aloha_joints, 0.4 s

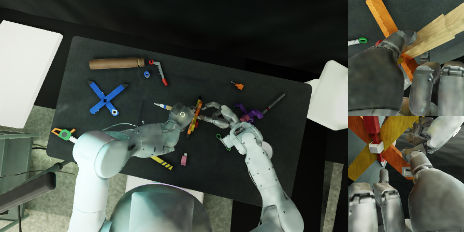R joints 42 -51 36 89 -42 12 -18, 460 -100 119, -11 96 -26, -71 10 69, 39, tips -52 -72 200, -49 -120 200, -27 -79 96, -7 -82 91, 12 -87 82. L joints 119 1 -59 98 -55 -30 -36, 445 -34 92, 15 -3 -99, 97 -20 15, 14, tips -46 84 191, -50 113 194, -26 78 96, -7 82 92, 11 86 82. Camera 381 10 1287, 4 1 -100, 16 -99 0
[2.079, 0.009, -1.034, 1.710, -0.951, -0.530, -0.628, 0.14, -0.046, 0.084, 0.191, -0.050, 0.113, 0.194, -0.026, 0.078, 0.096, -0.007, 0.082, 0.092, 0.011, 0.086, 0.082, 0.741, -0.884, 0.636, 1.552, -0.739, 0.202, -0.308, 0.42, -0.052, -0.072, 0.200, -0.049, -0.120, 0.200, -0.027, -0.079, 0.096, -0.007, -0.082, 0.091, 0.012, -0.087, 0.082]

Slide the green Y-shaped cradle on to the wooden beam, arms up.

[2.079, 0.009, -1.034, 1.710, -0.951, -0.530, -0.628, 0.00, -0.046, 0.084, 0.191, -0.050, 0.112, 0.194, -0.026, 0.078, 0.097, -0.007, 0.082, 0.092, 0.011, 0.086, 0.082, 0.739, -0.867, 0.635, 1.528, -0.727, 0.209, -0.306, 0.45, -0.052, -0.072, 0.200, -0.048, -0.119, 0.200, -0.027, -0.079, 0.096, -0.007, -0.082, 0.091, 0.012, -0.087, 0.082]
